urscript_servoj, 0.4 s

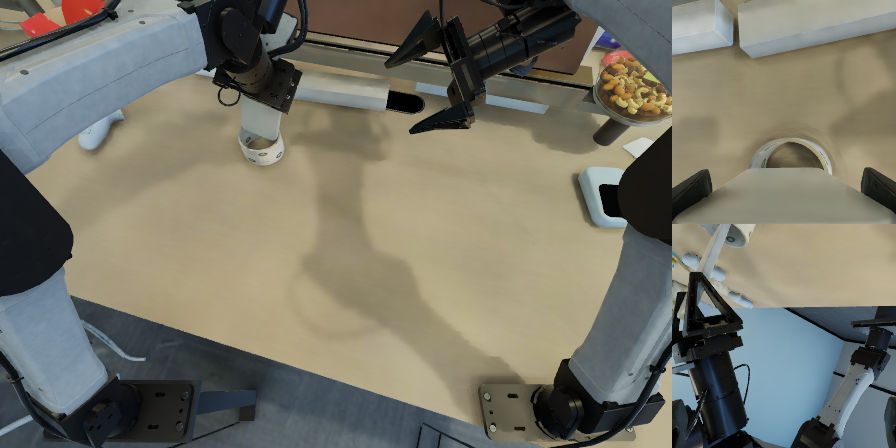R joints 8 123 117 -82 -61 68, 394 -104 229, -11 87 -48, -88 -31 -36, 97. L joints -27 119 106 -46 -20 -1, 488 119 163, 59 7 -81, -27 -92 -28, 74. Camera 31 -13 562, 44 2 -90, 0 -100 -2
servoj([0.1423, 2.1425, 2.0439, -1.4301, -1.0632, 1.1944]) # right
rq_move(2) # right
servoj([-0.4799, 2.0758, 1.8556, -0.8057, -0.3433, -0.0232]) # left
rq_move(62) # left

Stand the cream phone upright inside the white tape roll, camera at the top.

rq_move(0) # right
servoj([-0.4036, 2.0333, 1.7882, -0.7749, -0.1742, -0.0359]) # left
rq_move(168) # left
